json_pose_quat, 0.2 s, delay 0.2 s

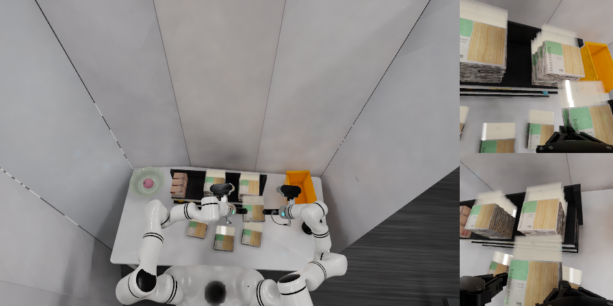R 355 -195 270, 29 41 -86, 16 -91 -38, 0. L 352 -82 266, 30 -37 -88, -7 -93 37, 0. Camera -99 -35 1416, 56 2 -83, 5 -100 1
{"right": {"position": [0.355, -0.195, 0.270], "rotation": [0.205, -0.964, -0.046, -0.160], "gripper": 0.000}, "left": {"position": [0.352, -0.082, 0.266], "rotation": [0.192, 0.969, -0.006, 0.157], "gripper": 0.000}}

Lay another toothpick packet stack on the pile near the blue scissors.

{"right": {"position": [0.465, -0.170, 0.283], "rotation": [0.207, -0.963, -0.033, -0.172]}, "left": {"position": [0.467, -0.076, 0.282], "rotation": [0.213, 0.964, -0.037, 0.152]}}
